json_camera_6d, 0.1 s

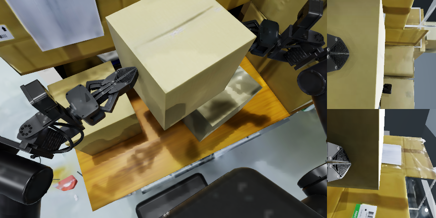R 150 -233 540, -96 -27 4, 27 -91 31, 0. L -75 -89 477, 76 -60 24, 64 70 -31, 0. Camera 896, 0 -37 -93
{"right": {"position": [0.150, -0.233, 0.540], "rotation": [0.048, -0.308, -0.950, 0.273, -0.911, 0.309], "gripper": 0.000}, "left": {"position": [-0.075, -0.089, 0.477], "rotation": [-0.018, -0.397, -0.918, 0.645, 0.697, -0.314], "gripper": 0.000}}

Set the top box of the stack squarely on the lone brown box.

{"right": {"position": [0.110, -0.221, 0.530], "rotation": [0.049, -0.309, -0.950, 0.230, -0.922, 0.311], "gripper": 0.000}, "left": {"position": [-0.108, -0.085, 0.473], "rotation": [-0.018, -0.397, -0.918, 0.663, 0.682, -0.308], "gripper": 0.000}}
